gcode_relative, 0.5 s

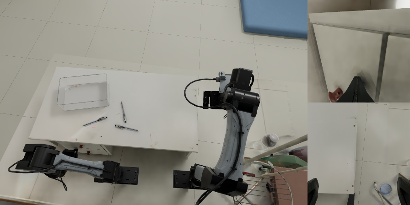R 278 -229 577, 48 1 -88, 4 -100 1, 98. L 135 481 121, 74 0 -68, 68 -1 74, 0. Camera -104 16 1258, 46 2 -89, 6 -100 1

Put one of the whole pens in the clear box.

T2 G91 G1 X-30.1 Y-15.5 Z86.9 A0.0 B11.9 C0.3 S17.8
